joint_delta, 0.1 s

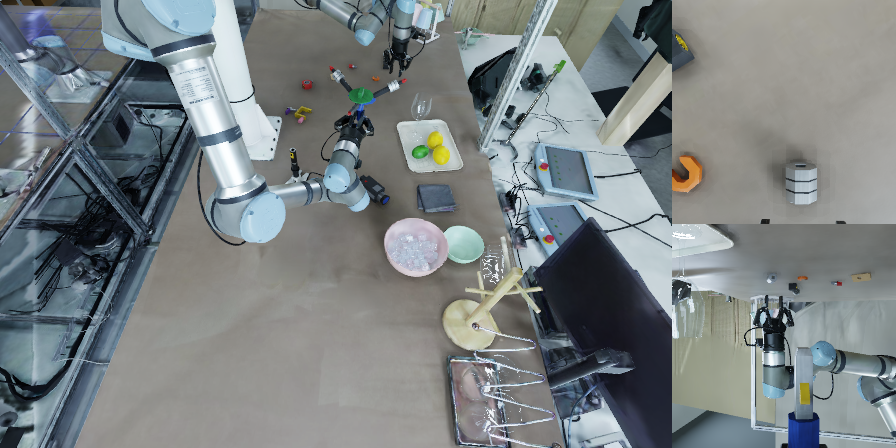R joints 39 -66 71 42 105 -153, 463 -167 269, 20 98 2, -98 20 0, 20. L joints -57 -121 -77 -102 -126 -102, 635 394 84, 0 1 -100, 85 -53 0, 46. Camera 439 -1150 1009, -3 58 -82, 100 6 0

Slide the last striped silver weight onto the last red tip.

R500500500500500500480 L514493574414504482499
